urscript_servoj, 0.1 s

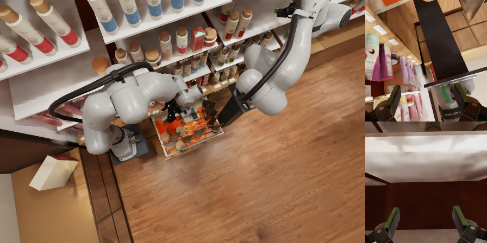R joints -55 -75 -17 -173 41 122 102, 246 -680 393, 85 0 -53, -1 100 -1, 91. L joints -97 30 11 -125 -2 106 25, 32 155 17, 0 76 -65, -96 19 22, 90. Camera -318 148 1120, 23 -9 -97, -38 -92 -1
servoj([-0.9672, -1.3122, -0.2904, -3.0182, 0.7143, 2.1240, 1.7843]) # right
rq_move(0) # right
servoj([-1.7008, 0.5289, 0.1891, -2.1851, -0.0337, 1.8531, 0.4285]) # left
rq_move(1) # left

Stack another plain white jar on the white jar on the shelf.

servoj([-1.6547, 0.6722, 0.1888, -2.1146, -0.1775, 1.8845, 0.3083]) # left
rq_move(0) # left
